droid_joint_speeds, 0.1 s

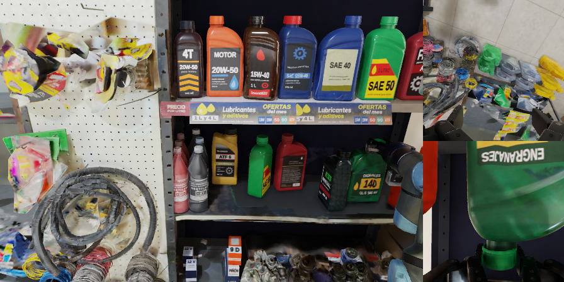R joints 44 -57 131 -249 -70 -1, 577 -747 229, 90 -43 -10, 43 90 0, 41. L joints 73 -127 112 -104 -83 -14, 375 536 426, 48 -1 -88, 1 100 -1, 88. Camera -100 78 614, 87 -30 -39, -33 -95 0

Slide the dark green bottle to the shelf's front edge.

[-0.15, -0.07, 0.42, -0.38, -0.09, 0.04, 0.99, 0.00, 0.00, 0.00, 0.00, 0.00, 0.00, 0.00]
